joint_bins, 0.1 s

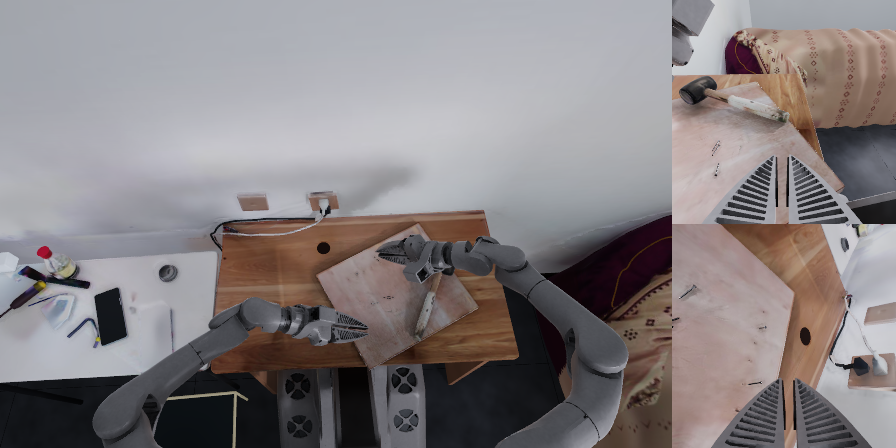R joints -7 -62 -99 -87 -5 27 24, 618 -111 95, 38 65 -66, 51 45 73, 10. L joints 37 69 72 -118 -44 12 -43, 383 -32 91, -4 -84 -54, -100 5 0, 11. Camera 80 50 1302, 47 -2 -88, -6 -100 -1

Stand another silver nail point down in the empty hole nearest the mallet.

124 125 128 123 148 115 129 26 128 128 128 128 128 128 128 25
